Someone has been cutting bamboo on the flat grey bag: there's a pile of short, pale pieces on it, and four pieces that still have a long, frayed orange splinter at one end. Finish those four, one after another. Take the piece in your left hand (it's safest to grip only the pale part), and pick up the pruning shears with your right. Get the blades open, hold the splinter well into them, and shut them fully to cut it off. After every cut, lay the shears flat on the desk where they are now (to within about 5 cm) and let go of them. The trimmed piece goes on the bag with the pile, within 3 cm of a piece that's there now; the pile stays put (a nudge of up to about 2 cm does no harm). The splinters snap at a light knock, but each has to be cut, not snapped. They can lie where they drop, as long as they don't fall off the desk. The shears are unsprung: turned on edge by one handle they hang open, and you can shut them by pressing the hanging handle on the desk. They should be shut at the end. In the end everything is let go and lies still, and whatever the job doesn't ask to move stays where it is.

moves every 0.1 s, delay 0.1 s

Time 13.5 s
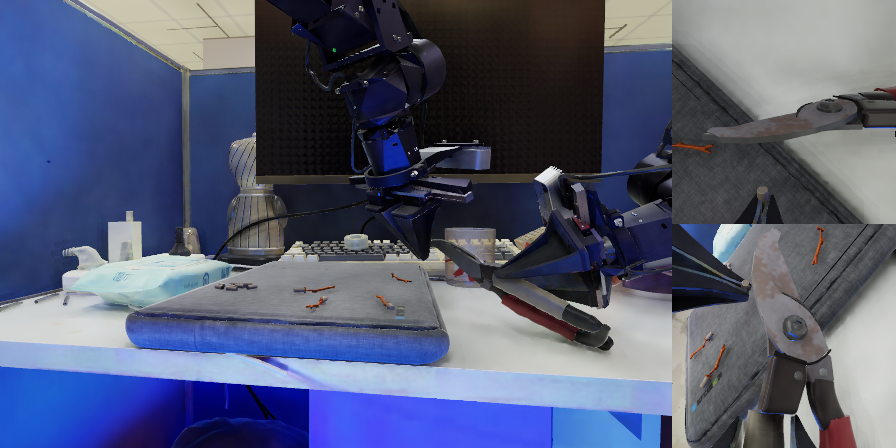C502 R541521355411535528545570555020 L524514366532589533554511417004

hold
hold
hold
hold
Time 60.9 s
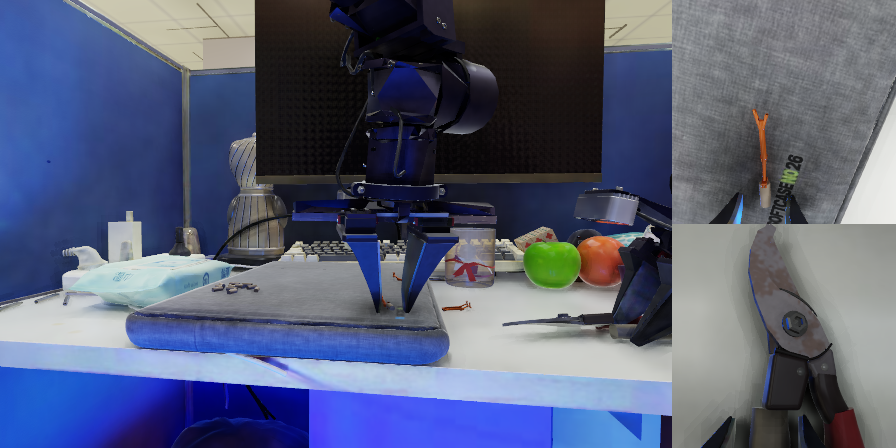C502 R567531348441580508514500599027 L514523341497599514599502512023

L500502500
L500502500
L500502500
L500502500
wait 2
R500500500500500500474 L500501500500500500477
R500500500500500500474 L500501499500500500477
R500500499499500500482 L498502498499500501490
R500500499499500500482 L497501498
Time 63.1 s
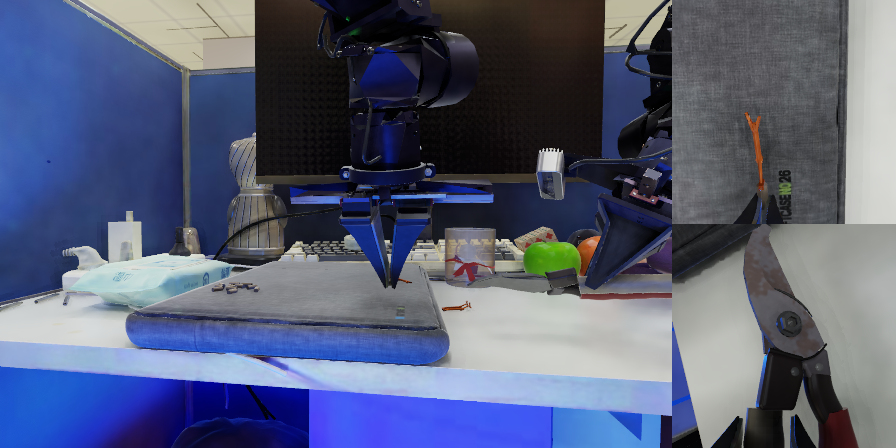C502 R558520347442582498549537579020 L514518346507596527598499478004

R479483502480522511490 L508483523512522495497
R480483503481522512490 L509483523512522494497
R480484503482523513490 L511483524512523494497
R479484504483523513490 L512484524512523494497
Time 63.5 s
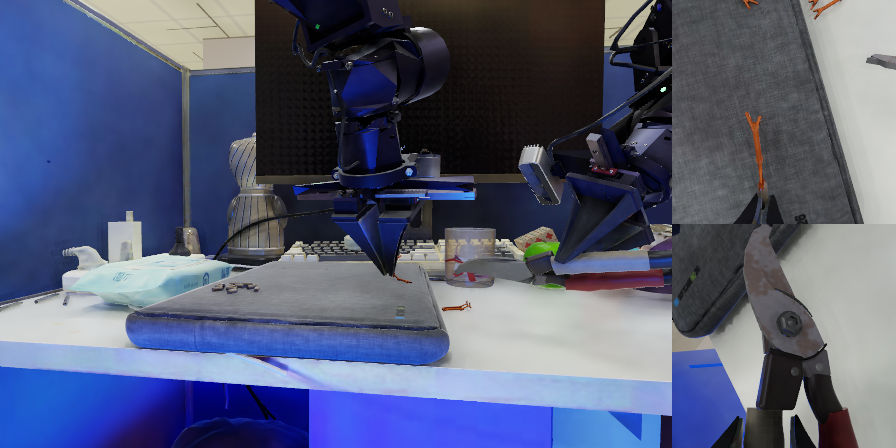C502 R552515347434575494562559551020 L514517354518592535589501454004

R478485504484523514490 L512485522512523494497
R478484506486524515490 L512486521512522494497
R478484507489525515490 L513485519512521494497
R478485508491526515490 L513486516512520495497
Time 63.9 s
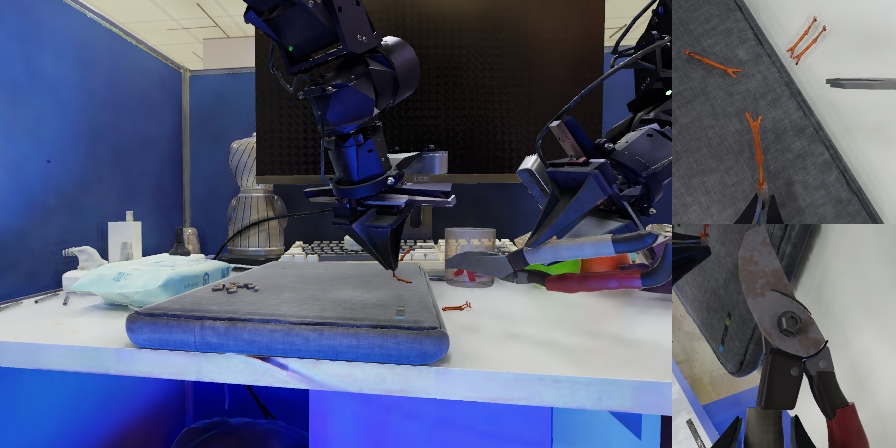C502 R545513347424564502564576513020 L516516363532586539572505431004

R478486509496525512490 L512488512510518495497
R479488510500524510490 L512489510509516495497
R486491511506514509490 L511490507507513496497
R493494512511506509490 L509491505506511496497
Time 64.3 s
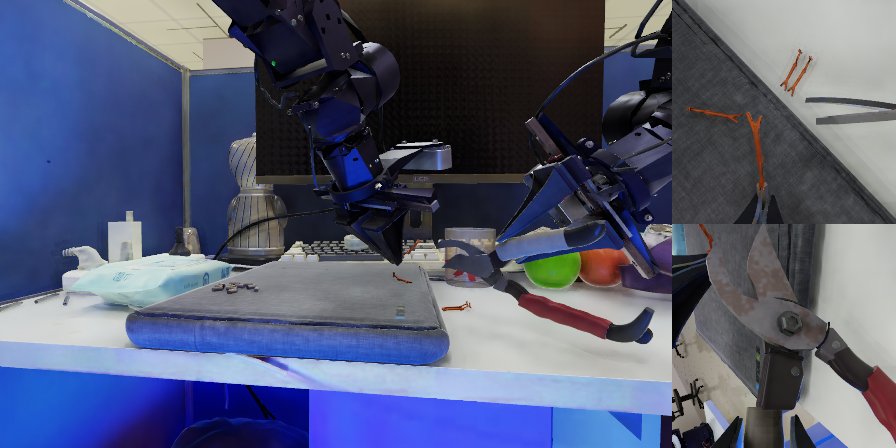C502 R539512346422559518559580492020 L518516366541582540560509420004

R497495510511500507490 L509492504504507497497
R497492507510497507490 L510491505503504497497
R497491505508497505490 L508490504503503497497
R497492504507497504490 L506489502502502497497
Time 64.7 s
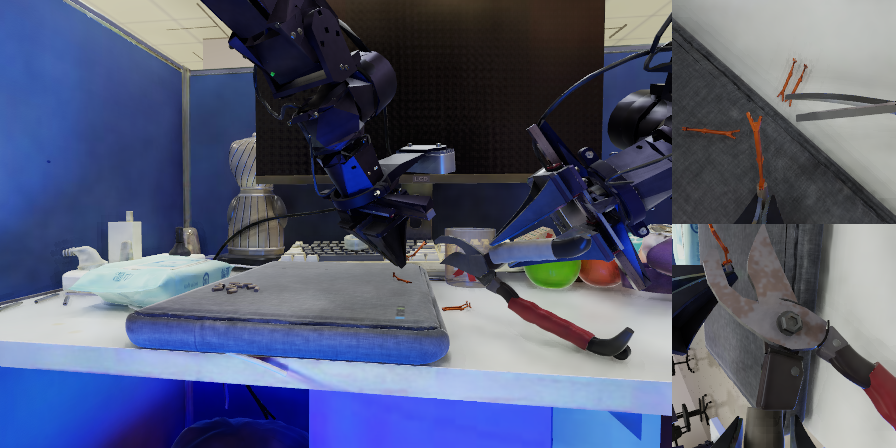C502 R538513348420554525555583495020 L519517368544581539554511417004

R497493504506498503490 L506489501502502497497
R497492504505498504490 L506489501502501497497
R497492504505498504490 L506489501502501497497
R498493503504498503490 L506489501502501497497
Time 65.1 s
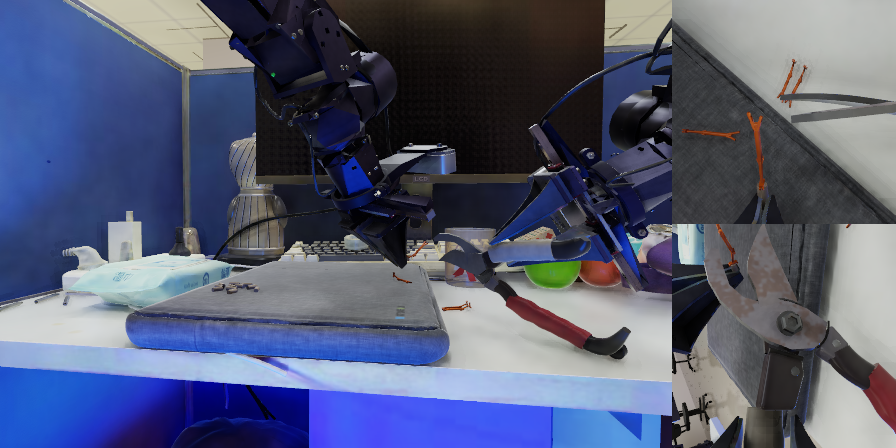C502 R538513348419553525554584498020 L519517368544581539554511417004

R499496502503499501490 L505490501502501497497
R499498501 L503491501501501497497
R500498501 L502493501
L500496500
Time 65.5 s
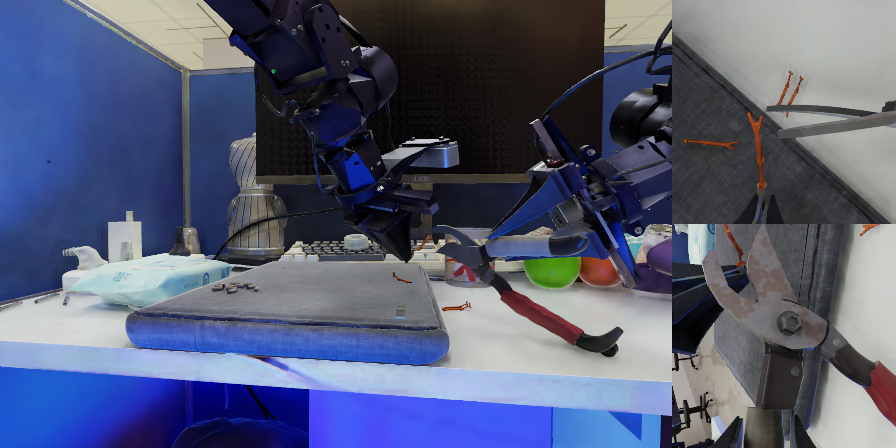C502 R538512349418551526553585501020 L520515368546579540553511416004

L500499500
L499499501
hold
hold
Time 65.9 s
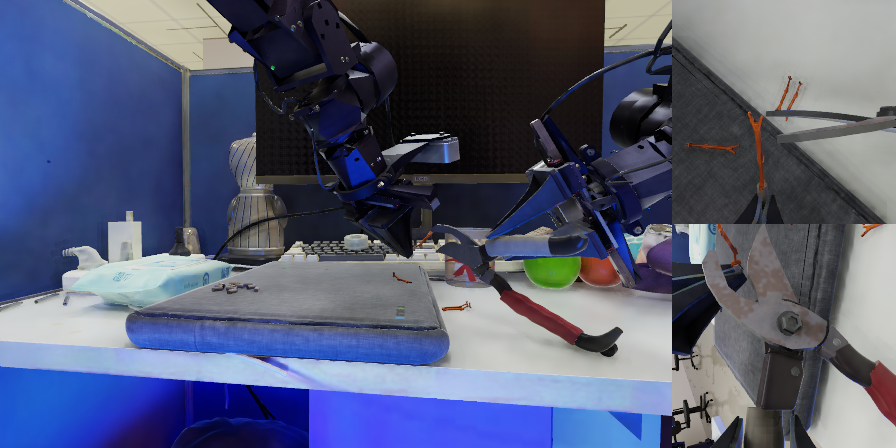C502 R538512349418551526553585501020 L521514368547579540553511416004

R500500500500499501490 L505499500500500501497
R500501500501499501490 L510497501501501502497
L511498500501500503497
R501503501502499501490 L510504496500500505497
R501503500 L506506496500500505497
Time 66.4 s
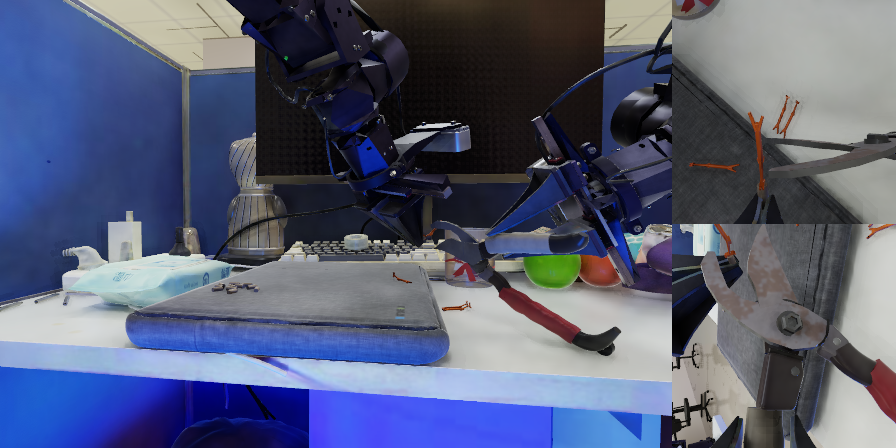C502 R538511349417549526552586503020 L524511368547578541552513416004

R501504500 L502506498500500504497
R500504500 L499506499
R500504499 L498506500
R500504499 L499505500
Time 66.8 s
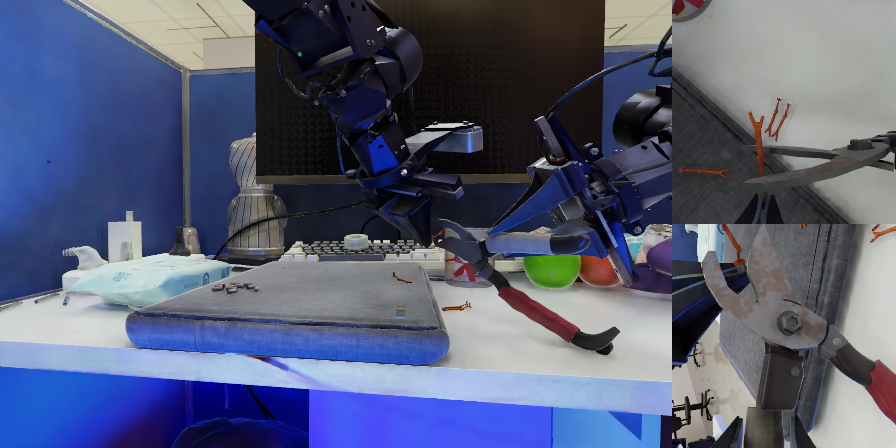C502 R538511349416548526551586504020 L526511368545579541551514415004

R500504499 L499505500
R500504499 L499505500
R500503499 L499505500
R500502500 L500502500
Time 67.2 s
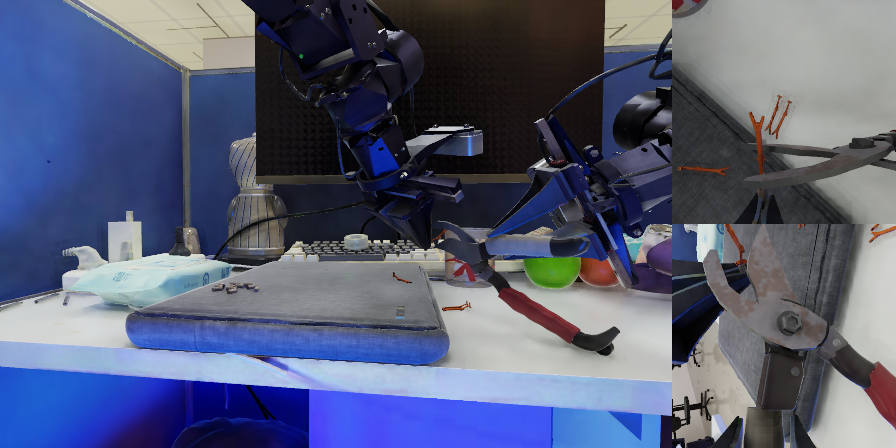C502 R538512349416548526551586505020 L525512368544580541552515416004

hold
hold
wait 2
R501502501503498501490
R501504502506497502490
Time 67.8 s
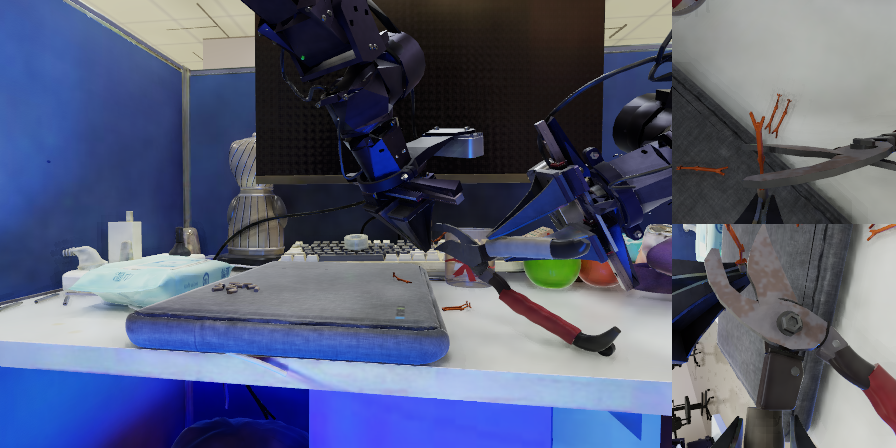C502 R538512349416548526551586505020 L525512368544580541551515416004

R500503503508496503490
R500502503509495504490
R501502502508495504490
R501503502508495504490
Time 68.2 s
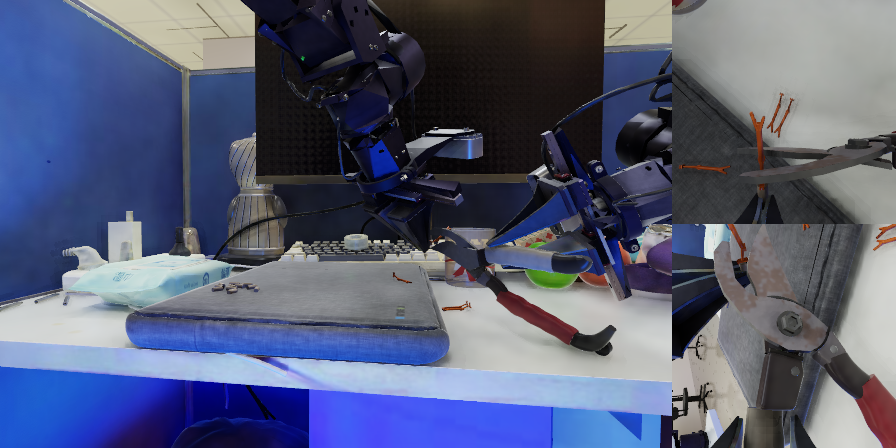C502 R538514350413543525547587513020 L525513368543580541552515416004

R502505503510495502490
R503506505512495501490 L501500499
R505509507517494498490 L500501497
R506512510522493496490 L499502495
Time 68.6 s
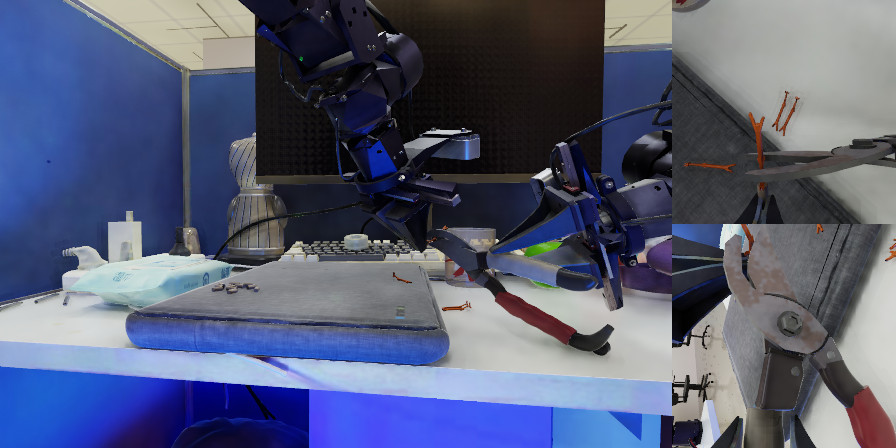C502 R539516351410536523541587528020 L524513368543580542553516416004

R507513511524494494490 L498502494
R506509510523495494490 L495497499
R504505508519496496490 L495495502
R503505506514497497490 L495496503
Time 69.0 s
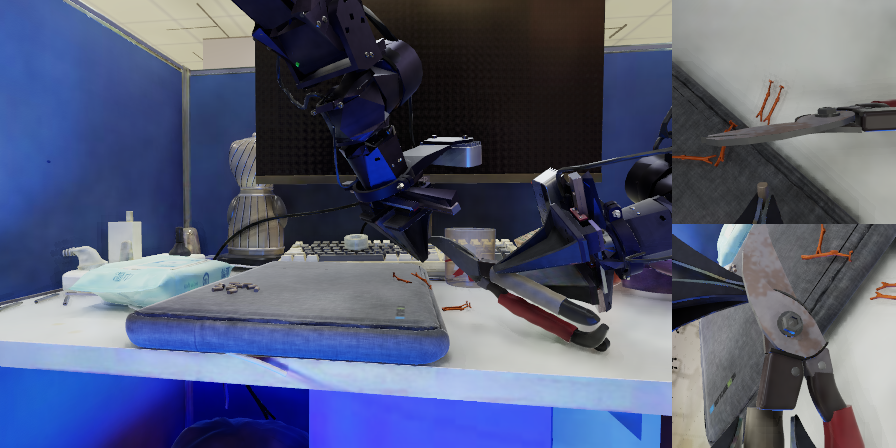C502 R541520354410535527544574552020 L524515365544581539551514415004

R502503503508499498490 L496497503
R502502502504500498490 L497496503
R502503502 L497495503
R502503502 L497495504
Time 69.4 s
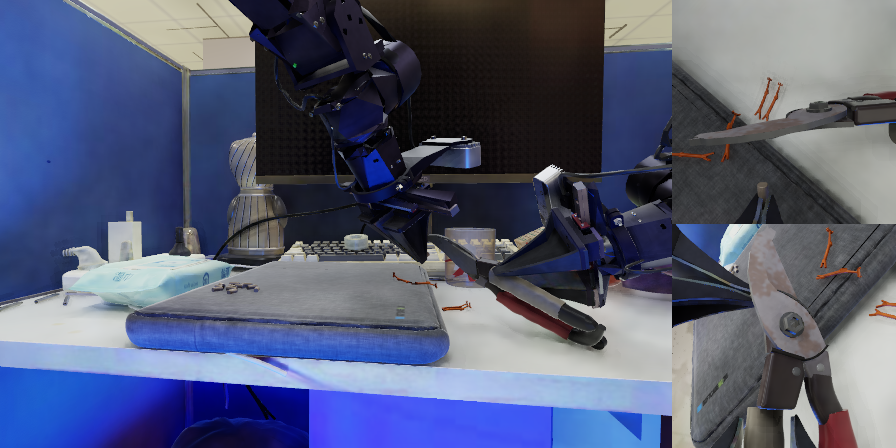C502 R540520355409533527543571556020 L524515365544581539551514415004

R502503502 L497495504
R502503502 L498497503
R502503502 L498498502
R502503501
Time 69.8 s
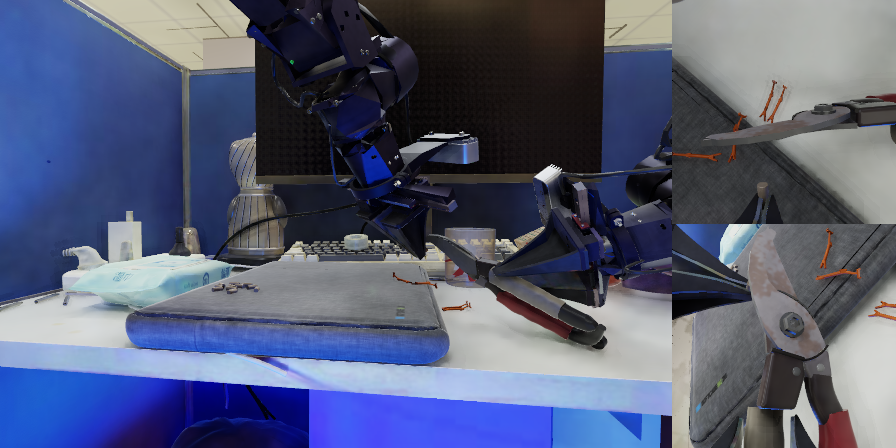C502 R541520355410533527543570557020 L524514366544580540551514415004

R502502501
R501502500
hold
hold
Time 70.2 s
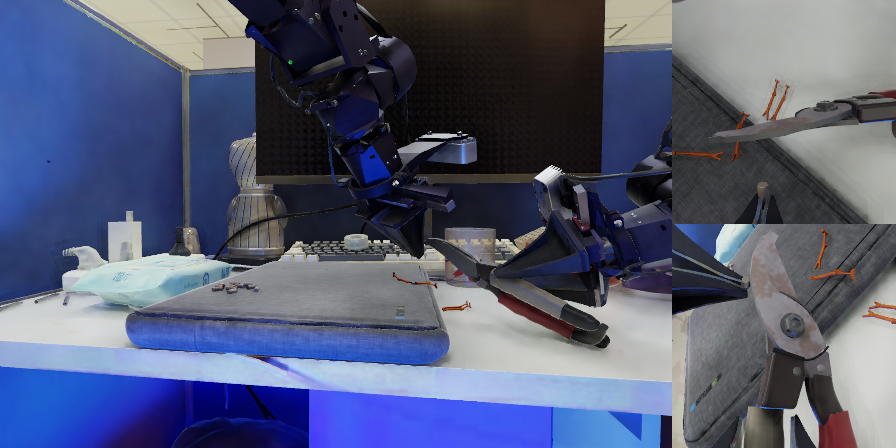C502 R541521355410534528544569557020 L523514366544580541551515415004

hold
R503501499500498498490 L496500500499497500497
R505502498501497496490 L493500500497495500497
R511505495503492490490 L482500501494489501497
R514506493505487487490 L472501501491484503497
